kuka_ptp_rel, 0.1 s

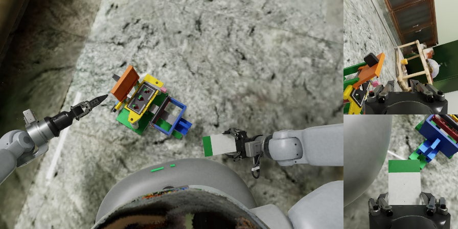R joints 6 19 -104 111 18 -13 4, 239 -229 143, 25 39 -89, 97 -5 25, 73. L joints 20 -28 58 -78 -115 15 51, 445 151 310, 39 -91 -17, -20 -26 95, 33. Camera 115 -5 1261, 24 -5 -97, -20 -98 0

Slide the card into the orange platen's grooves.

R: PTP_REL {A1 0.26, A2 0.72, A3 0.24, A4 0.36, A5 -1.19, A6 -0.12, A7 0.63}
R: GRIP(62.1)
L: PTP_REL {A1 -0.04, A2 0.50, A3 0.25, A4 -1.13, A5 1.84, A6 -1.60, A7 -0.85}
L: GRIP(28.6)
